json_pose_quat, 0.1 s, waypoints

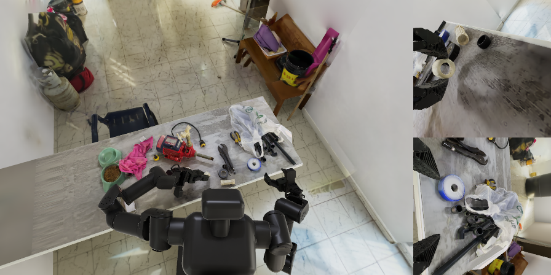R 382 -328 113, 79 23 -57, 27 -96 -2, 95. L 365 60 39, 29 -69 -66, 61 67 -43, 37. Camera -86 39 1337, 48 2 -88, 3 -100 -1
{"right": {"position": [0.382, -0.328, 0.113], "rotation": [0.071, -0.878, -0.119, -0.458], "gripper": 0.095}, "left": {"position": [0.365, 0.060, 0.039], "rotation": [0.258, 0.253, 0.876, -0.318], "gripper": 0.037}}

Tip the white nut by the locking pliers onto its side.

{"left": {"position": [0.361, 0.056, 0.043], "rotation": [0.273, 0.360, 0.844, -0.290], "gripper": 0.025}}
